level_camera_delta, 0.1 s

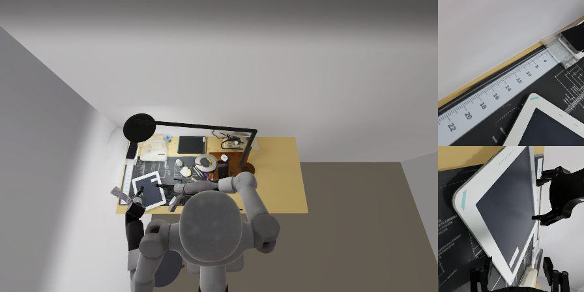R -380 1262 178, -89 43 11, -43 -90 5, 69. L -535 1279 141, -37 80 47, 59 -19 79, 69. Camera 1312, 1 94 35, 100 -1 0

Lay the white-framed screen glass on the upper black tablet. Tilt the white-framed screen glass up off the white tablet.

R496498493499499500500 L508494506501502498500
